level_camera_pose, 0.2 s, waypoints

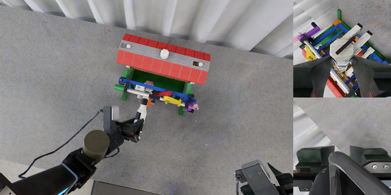R 291 510 -75, 24 76 61, -74 54 -39, 34. L -24 640 56, 68 48 56, -66 73 18, 32. Camera 768, 1 98 21, 100 -1 0
R573627231524576561426554461034 L494660264568548556434573518032

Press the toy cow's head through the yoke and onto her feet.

R573627231524576561426554461035 L495661268568549555433572518000
